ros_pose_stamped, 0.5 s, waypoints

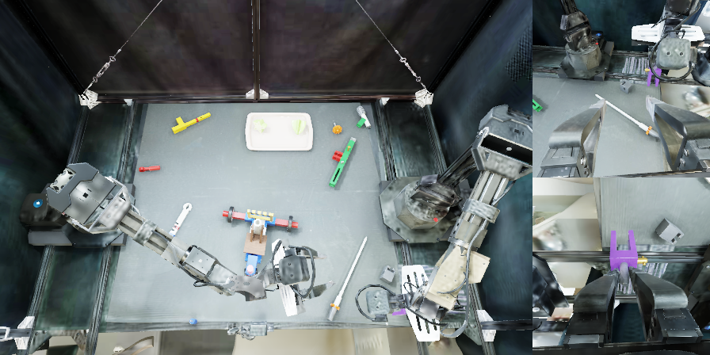R -273 -365 131, -2 -15 -99, 100 1 -2, 10. L -202 -150 225, 17 -93 -32, -98 -18 1, 49. Camera -319 -5 974, 41 -2 -91, -2 -100 2
right_pose: {position: {x: -0.2727, y: -0.3654, z: 0.1308}, orientation: {x: 0.700, y: 0.710, z: -0.060, w: 0.046}}
right_gripper: {position: 0.0097}
left_pose: {position: {x: -0.2020, y: -0.1496, z: 0.2246}, orientation: {x: 0.624, y: -0.519, z: 0.446, w: 0.376}}
left_gripper: {position: 0.0494}

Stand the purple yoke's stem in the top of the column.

right_pose: {position: {x: -0.2440, y: -0.3310, z: 0.1482}, orientation: {x: 0.667, y: 0.714, z: 0.131, w: -0.168}}
right_gripper: {position: 0.0000}
left_gripper: {position: 0.0489}
